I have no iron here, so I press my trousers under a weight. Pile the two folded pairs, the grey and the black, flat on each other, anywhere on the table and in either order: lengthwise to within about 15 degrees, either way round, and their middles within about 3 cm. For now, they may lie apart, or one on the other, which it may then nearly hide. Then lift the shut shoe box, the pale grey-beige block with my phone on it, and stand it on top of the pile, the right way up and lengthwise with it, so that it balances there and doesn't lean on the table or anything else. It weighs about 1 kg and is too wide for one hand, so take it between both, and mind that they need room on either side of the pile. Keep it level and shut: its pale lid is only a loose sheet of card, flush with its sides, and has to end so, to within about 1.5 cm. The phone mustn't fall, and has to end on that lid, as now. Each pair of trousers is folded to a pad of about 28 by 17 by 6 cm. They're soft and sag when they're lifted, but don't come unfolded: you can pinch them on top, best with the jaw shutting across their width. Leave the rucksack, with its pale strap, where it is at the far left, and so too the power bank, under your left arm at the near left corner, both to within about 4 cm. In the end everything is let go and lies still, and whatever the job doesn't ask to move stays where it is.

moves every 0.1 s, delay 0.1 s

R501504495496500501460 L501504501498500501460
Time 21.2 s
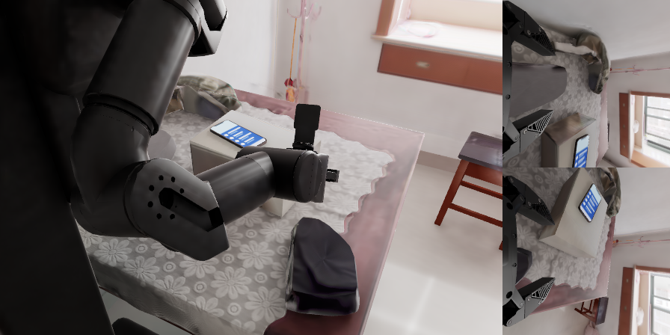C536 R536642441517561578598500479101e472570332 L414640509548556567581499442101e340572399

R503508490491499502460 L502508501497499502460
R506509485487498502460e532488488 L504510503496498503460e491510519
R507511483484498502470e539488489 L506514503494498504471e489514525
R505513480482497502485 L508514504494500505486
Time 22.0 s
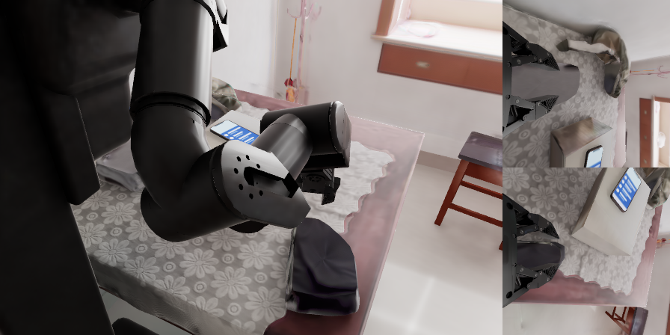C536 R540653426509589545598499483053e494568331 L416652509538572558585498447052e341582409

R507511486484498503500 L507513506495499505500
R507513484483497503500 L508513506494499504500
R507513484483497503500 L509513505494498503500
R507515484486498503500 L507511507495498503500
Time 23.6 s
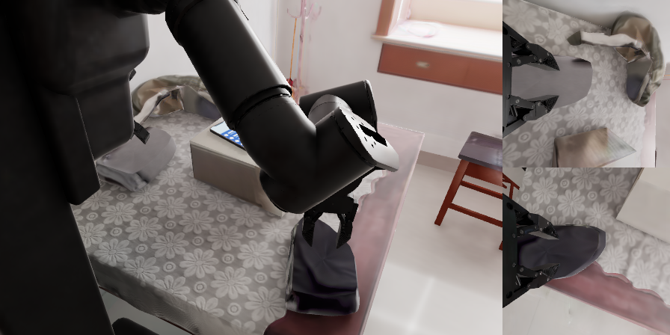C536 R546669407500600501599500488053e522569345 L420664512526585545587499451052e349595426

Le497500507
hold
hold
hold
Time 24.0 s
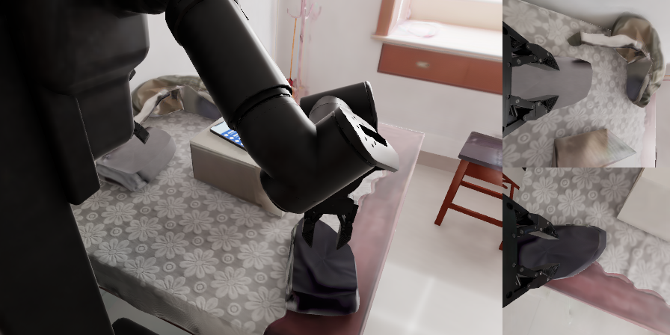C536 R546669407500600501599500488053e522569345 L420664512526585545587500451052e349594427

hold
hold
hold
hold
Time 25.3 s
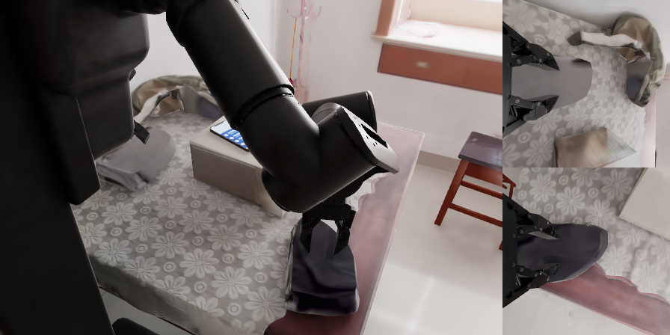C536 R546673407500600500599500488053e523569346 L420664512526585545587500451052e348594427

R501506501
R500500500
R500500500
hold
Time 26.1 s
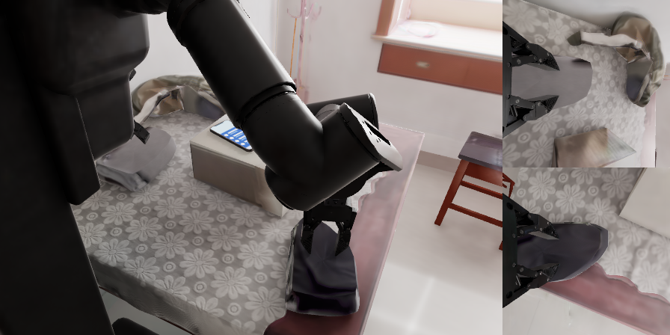C536 R547674407501600500599499488046e523569346 L420664513526585546587499451043e347594427

R498499501500500501460 L473503525505498498464
R496499500500500501466 L468505524505498499482
R496498500500500501466 L469506521504498500493
R496498500500500501466e506494500 L470507523504498499500
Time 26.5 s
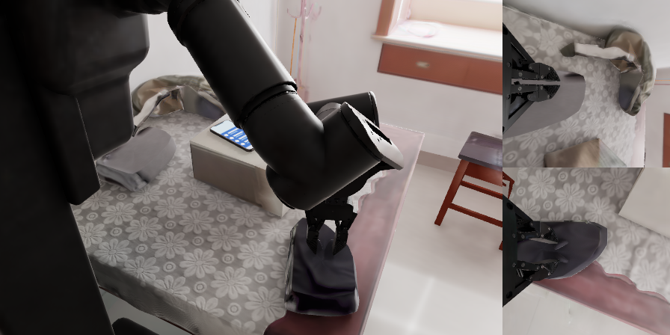C536 R546673407501600500599499489036e524568347 L409665524529580553589499453004e341591429

R497499499e507493500 L470509524504498498500
R501499499 L470510522504498499500
R501498499 L480521512
R501498499 L489533504
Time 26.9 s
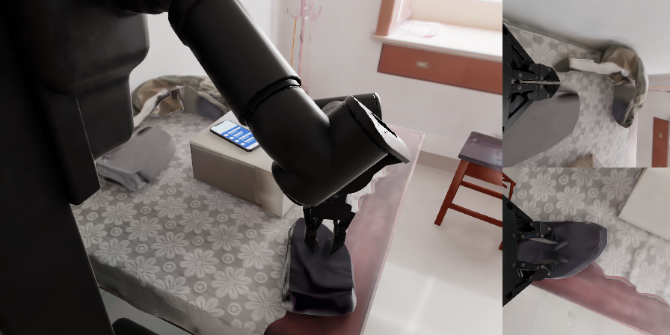C536 R546673407500600500599500489036e525567346 L400671532529576558589500455004e338589430

R501498499 L496535500
R501496499 L499532501
R501495499e507492500 L501531500
R501495500500500500467e509490501 L507519494
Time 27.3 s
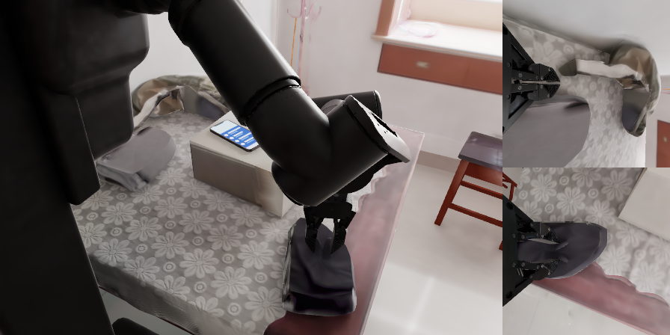C536 R545671407500600500599500489027e526566346 L399683532528577557589500455004e341591431

R502494500500500500475 L511507490
R502494500500500499475 L516500486
R502494501500500499475 L521501481
R502492502 L522502477
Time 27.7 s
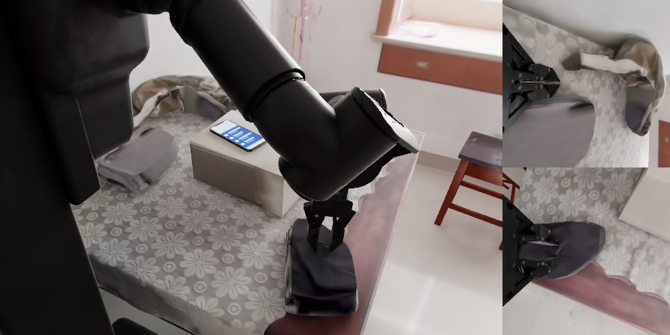C536 R546670407500600500599500489026e527564346 L404684529528576558590501456003e343592430

R501491502e508490500 L521502477
R501484503e509486499 L521502477
R503478501 L522502477
R504476502 L519502479
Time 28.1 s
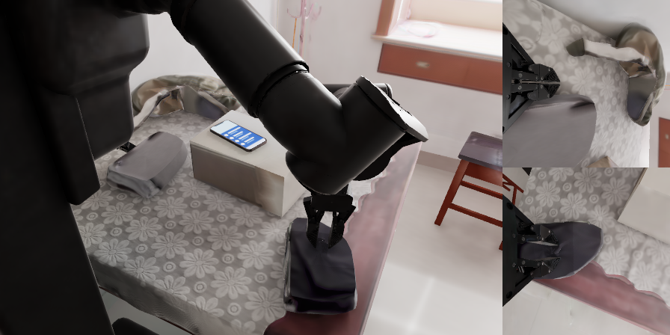C536 R545664407500600500599500488026e529561345 L412684522528576558590501456003e345593427

R503478503 L515502483e499499498
R501481503e507486499 L510501488e496498501
R501485503e509484499 L509501490
R504489501 L507500493
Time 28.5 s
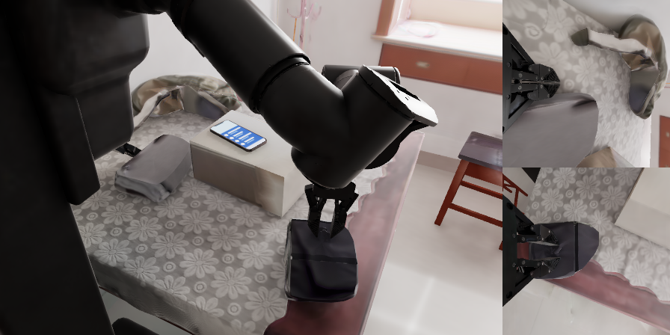C536 R545657407500600500599500488026e530557344 L416684517528577558590501456003e346593426

R503491501 L507500493
R500491502 L506500494
R500491503e509485501 L506500493e497499503
R501491503e511481502 L506500493e496499504
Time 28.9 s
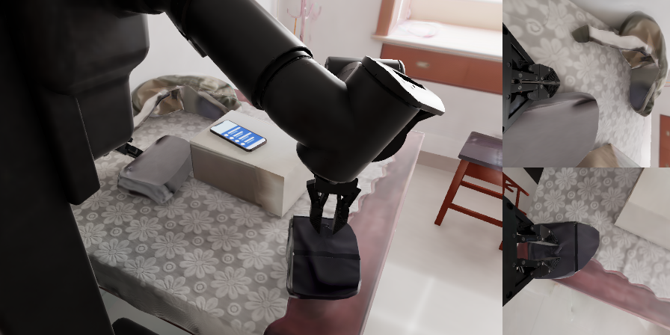C536 R545655407499600500599501488026e531554344 L418684515528577558590500456003e346593426

R504492500 L506501494
R503493500 L505501495
R500495502 L504501497
R500497503e505491502 L503500498
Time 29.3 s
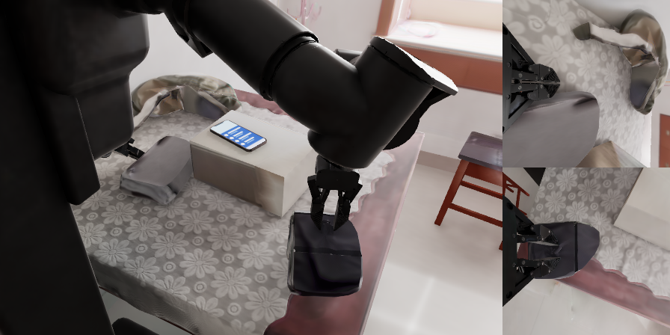C536 R546652407500600500599500488026e533550344 L419684514528577558590500455003e346593426

R500498502e505492502 L502500498
R502498501 L502500498
R501499502 L502500498
R501498502 L501500498
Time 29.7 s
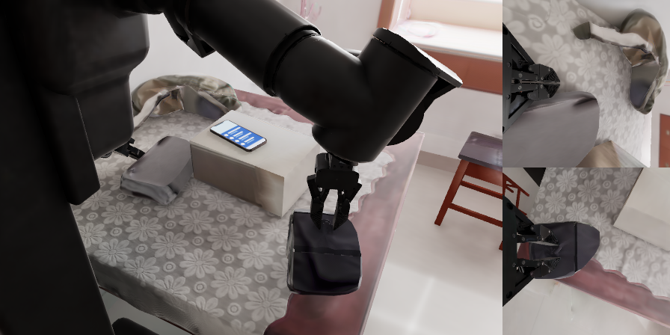C536 R546652407500600500599500488026e534549344 L420684514529577557590500455003e346593426

R500499502
hold
hold
hold
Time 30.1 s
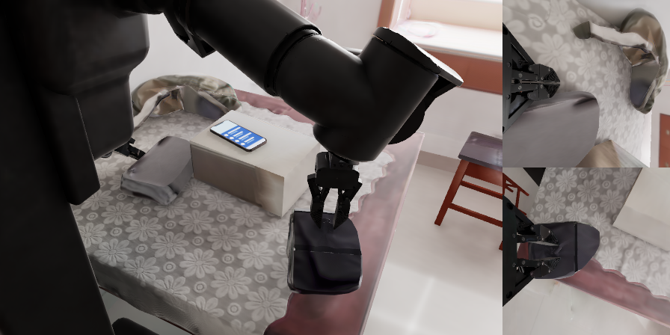C536 R546652407500600500599500489026e535548344 L420684514529577557589500455003e346593426

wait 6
R496500500500495500490 L497497501
R492500500500491500490 L495494503
R486500499499486501490 L491490505501499500500
R484500499499483501490e511477505 L488487507
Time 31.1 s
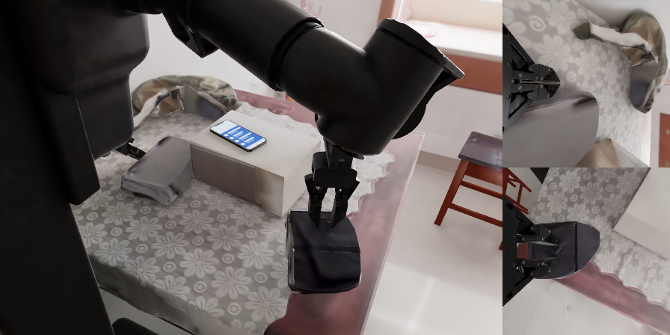C536 R543652408500600501600500503026e537544345 L419681514529577557589499455003e344592426

R483500498500482500490e510478505 L486487506501499500500
R482500496499481500490 L486486507502499500500
R480501495498481501490 L487486505502498500500
R481501497499482501490 L487486505
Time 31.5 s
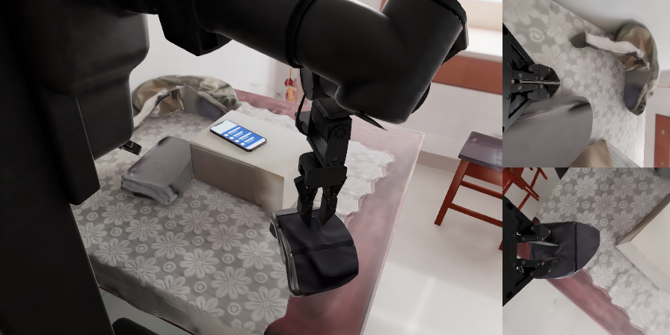C536 R537652408501600501595499530026e540538347 L415676515529575559590499457003e341589424

R482500498499482500490 L488486505503498500500
R481500497499482501490 L488485506503498500500
R480501498499482501490 L489485504503498499500
R481501497499483501490 L488484505504498499500
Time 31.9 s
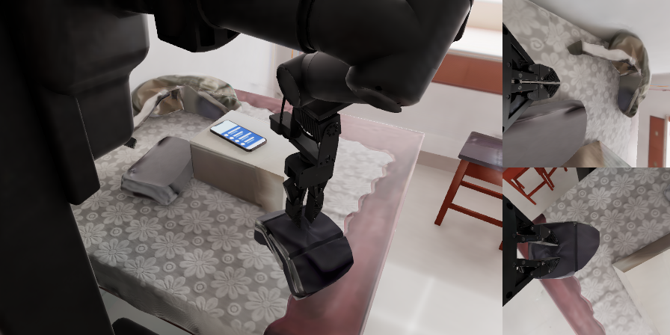C536 R530652409501600500584499554026e543535352 L411670517529572563591500459003e338586422

R475501505499482501490 L488485503504498499500
R471501511499482501490 L489484503503497499500
R470501519500485501490 L490486503503498500500
R473501523500489500490 L492488504503498500500
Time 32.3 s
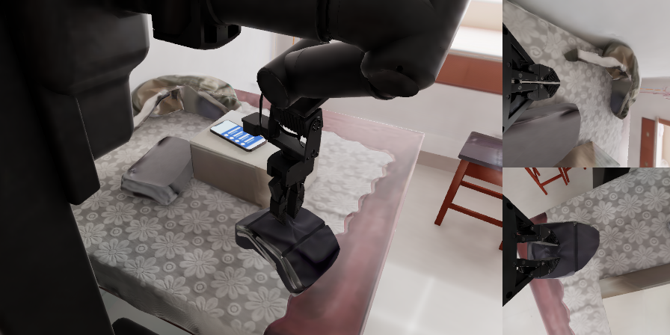C536 R521652413500600500572500569026e548534362 L409664517529570566592500461003e336583419

R476500526500491500490 L492490503503498500500
R480501529501492499490 L492489504503498499500
R480501530501493499490 L492489503502498499500
R478501529500493500490 L492489503502498500500
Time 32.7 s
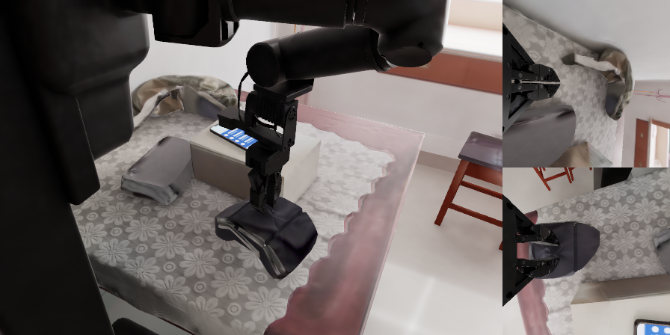C536 R511653423500600500565500576026e555536385 L407660518528567568593500462003e334581417

R477506529500494500490 L492488503503498500500
R478510528500494499490 L492488504503498499500
R478511526500494500490 L492489503502498499500
R482517520500496500490 L493490503502498500500
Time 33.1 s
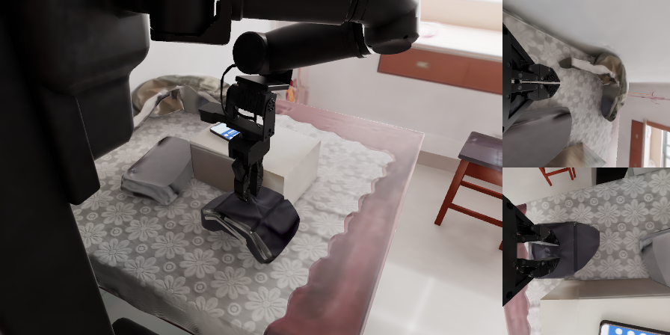C536 R501656434500600500558500582026e554541405 L405656518528565571593500464003e333579415

R488522515500498500490 L493491503502498500500
R491522509 L494492503502498500500
R493518505499499500490 L494493503
R495513505 L495494503502499500500
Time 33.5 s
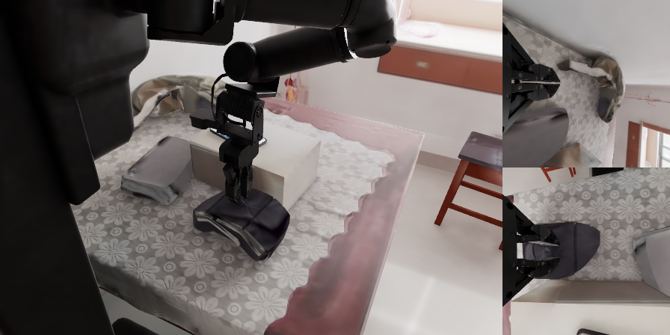C536 R497664439500600500556500583026e551546415 L403653518527563573594500466003e332577413

R497511504 L495495503
R499510502 L496496503
R499509500 L497496503
R499508499 L497497503501499500500
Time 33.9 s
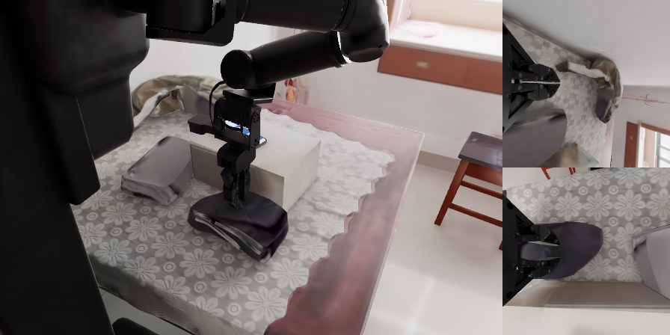C536 R496667441500600500556500583026e549549417 L403651519527562573594500466003e332577413

R500508499 L496498502
R500508499500499500490 L496498502
R500508498 L496497503
R500505498 L497497503
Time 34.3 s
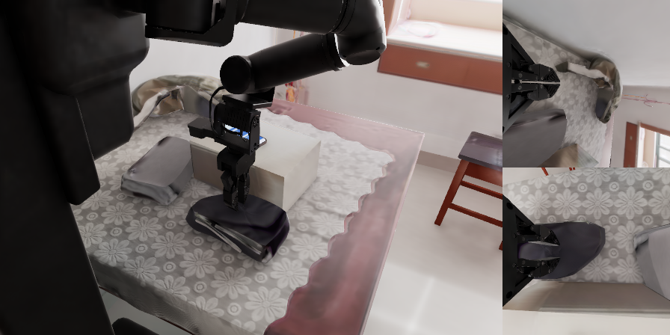C536 R496670441500600501555499583026e549550418 L402651519526562574594500466003e332576413

R500503497 L497498502
R500501498 L498499502
R500501498 L498499503
R500501498 L498499503
R500501498 L498499503
R500501498 L498499502
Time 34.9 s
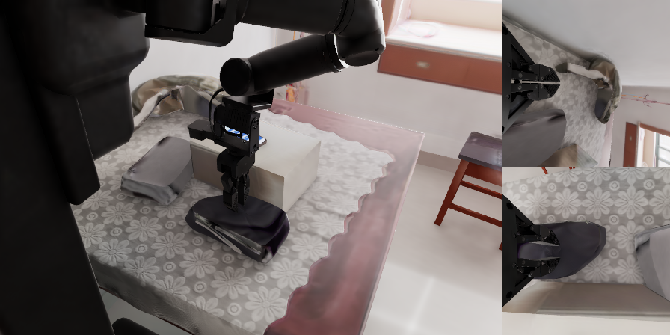C536 R496671441500600501555499583026e548550418 L402651519526562574594500467003e332576412

L499500502
hold
hold
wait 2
R500497500500501500527
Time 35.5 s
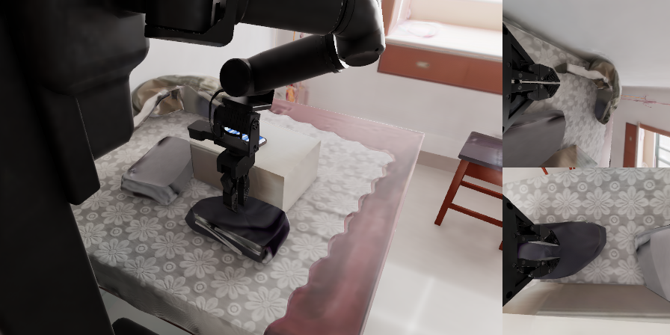C536 R496671441500600500555500583026e548550418 L402651519526562574594500467003e332576413

R500493500500501500527
R497483504500504500523
R494474509501507500510
R483479519502511500500
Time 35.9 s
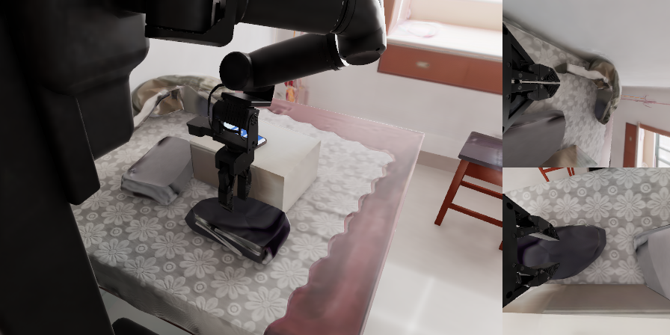C536 R494664441500600499562500578051e548551419 L402651519526562574594500467003e332576413

R475488524501514500500
R478495520501510501500
R478497521501510501500
R474497522501514500500
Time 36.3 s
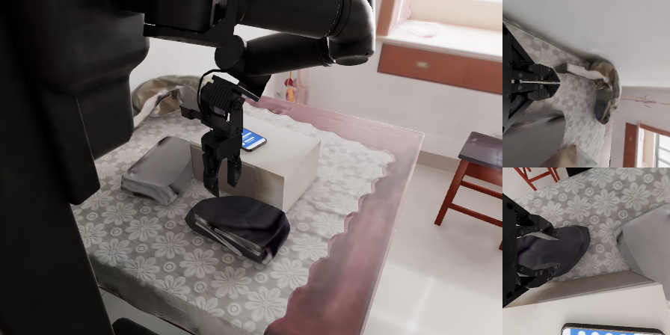C536 R484661448500600499575500566052e545553424 L402651519526562574594500467003e332576413

R477498521501511500500
R478499518500510500500
R474498522501513500500
R477498519501511500500
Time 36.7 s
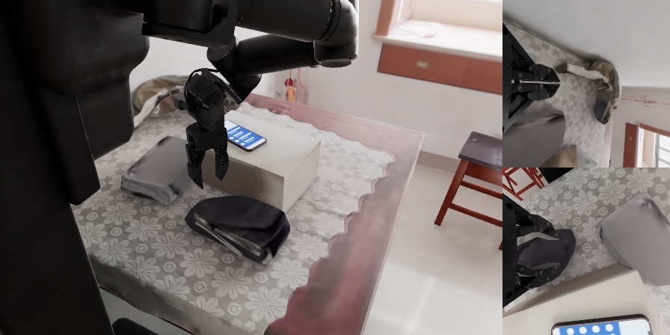C536 R475660455500600500584500554052e540557430 L402651519526562574594500467003e332576413

R478499518501511500500
R474498521501514500500
R477498517500511501500
R477498517500510501500
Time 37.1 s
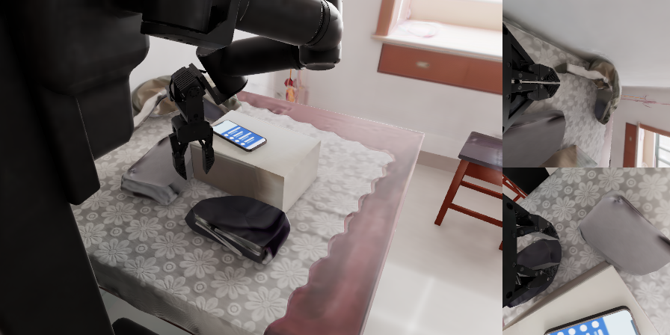C536 R465660462500600499593500538052e534561436 L402651519526562574594500467003e332576413

R474498521501513500500
R477498518501511500500
R477499518500511500500
R475498523500514500500
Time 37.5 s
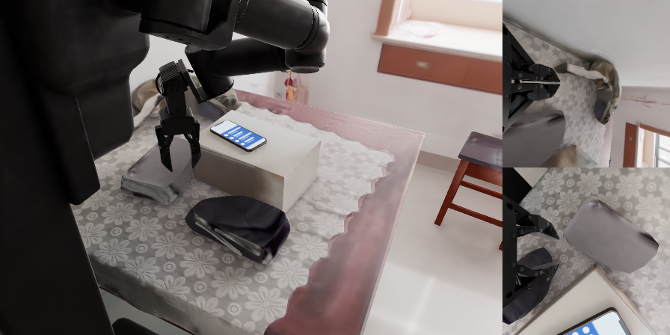C536 R457659468501600500597499523052e528564439 L402651519526562574594500467003e332576413

R478498519501511501500
R481500520501511501500
R480502526500515500500e480503515
R484501521500511500500e484499514
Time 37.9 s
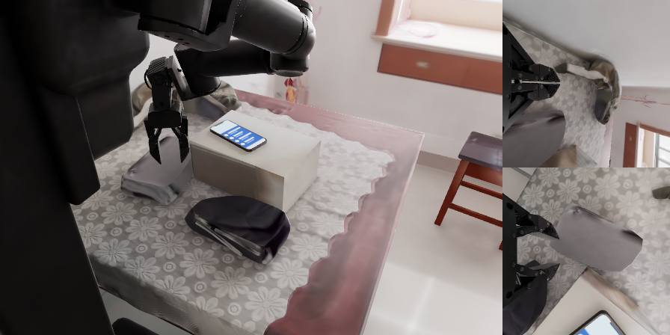C536 R448659477500600500600500504052e521567443 L402651519526562574594500467003e332576413

R489503523501510500500
R489507530500514500500
R490505524500511500500
R493505521500510500500
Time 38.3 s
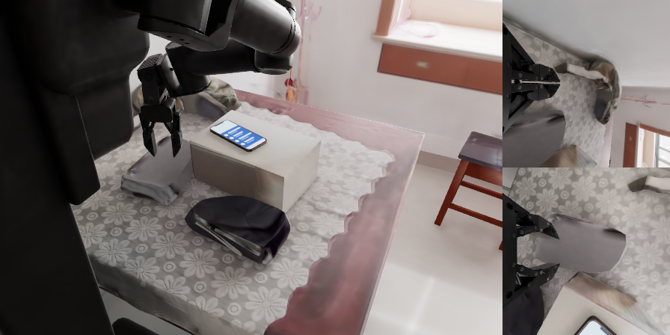C536 R443661486500600500599500489052e514568448 L402651519526562574594500467003e332576413

R494506522500511500500
R494506522501510500500
R495504516500507500500
R498506511500505500500
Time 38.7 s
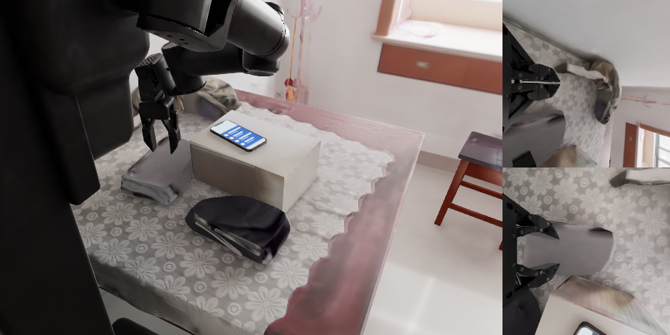C536 R441664494500600500597500476052e509570449 L402651519526562574594500467003e332576413

R500507510500504500500
R500507507500504500500
R500506506500503501500
R500505505500502501500
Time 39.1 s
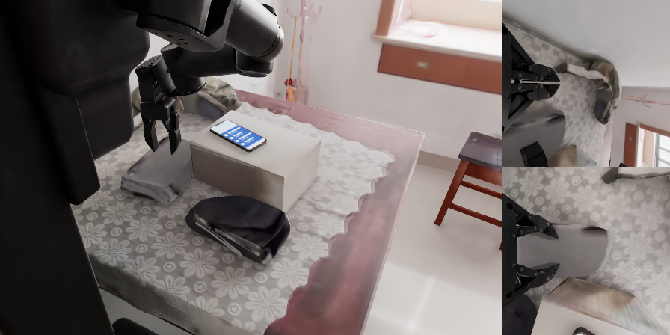C536 R441666496500600500596500472052e506570450 L402651519526562574594500467003e332576413

R501505505501502500500
R500505505501502500500
R500505504500502500500
R501502503
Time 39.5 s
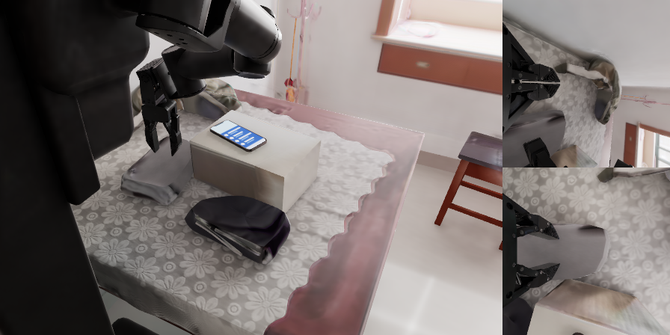C536 R442668498500600500595500469052e505571450 L402651519526562574594500467003e332576413

hold
hold
hold
R500503500
R500506500
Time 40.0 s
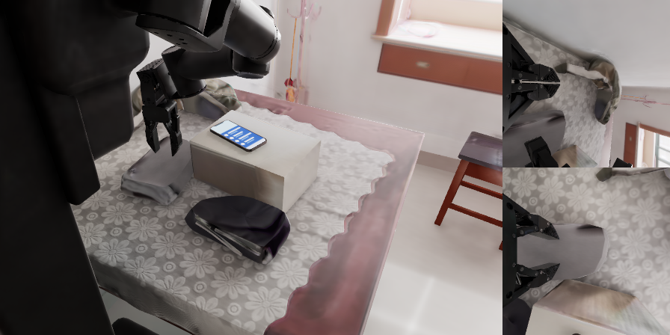C536 R442669499500600500595500469052e505571450 L402651519526562574594500467003e332576413

R500507499
R500507499
R500506500
R500506500
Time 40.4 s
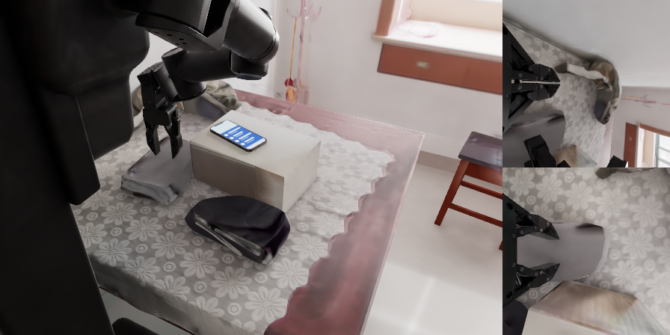C536 R442671498500600500595500469052e504572450 L402651519526562574594500467003e332576413

R500506500
R500507499e496508495
R500507499e496509495
R500500500500500500500
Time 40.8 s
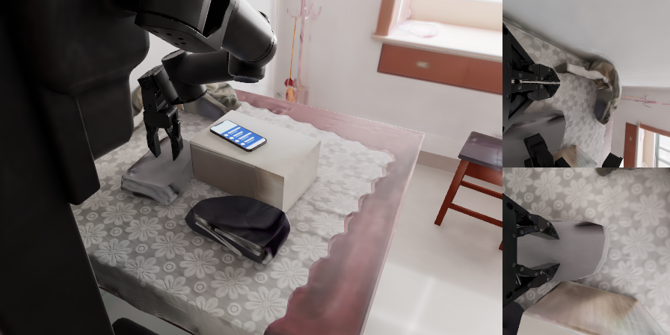C536 R442673499500600501595500470053e503573449 L402651519526562574594500467003e332576413

R500500500
hold
hold
hold
R500500500500501500460
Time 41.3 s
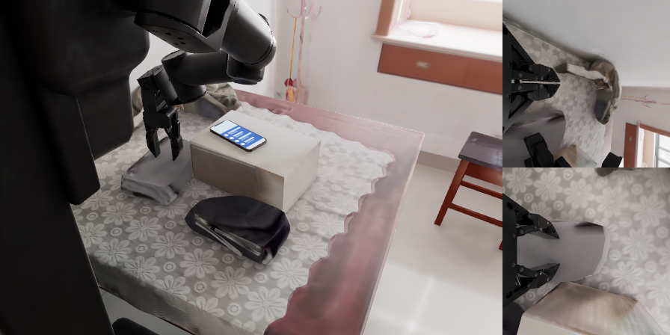C536 R442673499500600501595500470053e502574449 L402651519526562574594500467003e332576413

R500499500499502500460
R499499500499501501460
R499499499499501501466
R500499499500501501466
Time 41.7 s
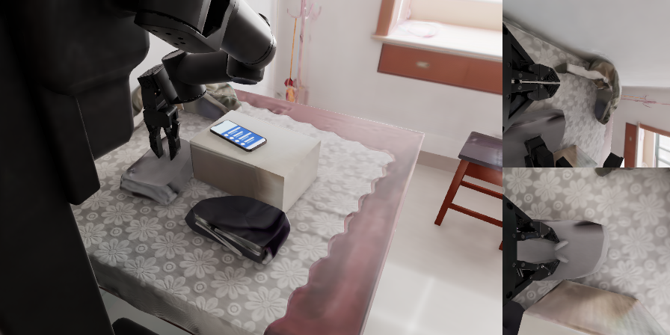C536 R442673499500600500595500469035e502574449 L402651519526562574594500467003e332576413

R500499499500500500466
R499498500
R499497500
R499496500
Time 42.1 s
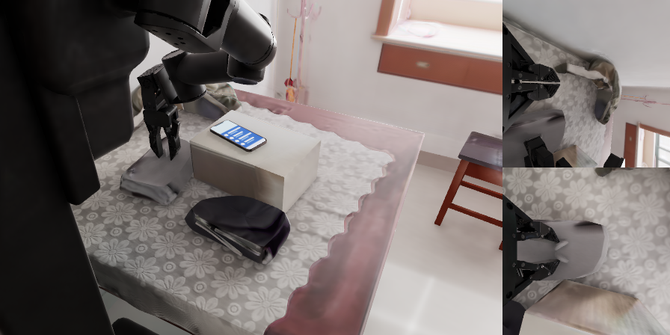C536 R442672499501600500595499469035e503574449 L402651519526562574594500467003e332576413

R500495500
R500494500
R500494501500501501467
R500494501500501501474
